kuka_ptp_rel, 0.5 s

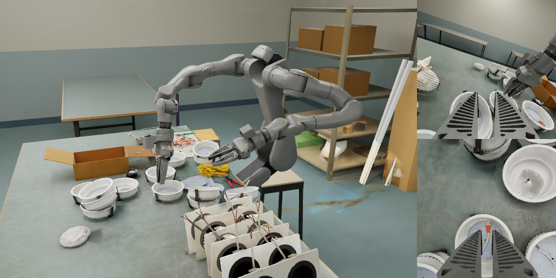R joints 16 3 -102 -46 157 -44 -52, 574 137 76, 17 20 -97, 17 -97 -17, 22. L joints 145 16 -17 -161 -42 12 14, 369 269 196, 94 -2 -33, 9 -95 30, 35. Camera 894 1617 823, -33 -88 -34, -94 35 0

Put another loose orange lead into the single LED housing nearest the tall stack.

R: PTP_REL {A1 4.69, A2 -7.78, A3 2.40, A4 -12.22, A5 5.70, A6 2.19, A7 -6.81}
R: GRIP(22.9)
L: GRIP(35.8)
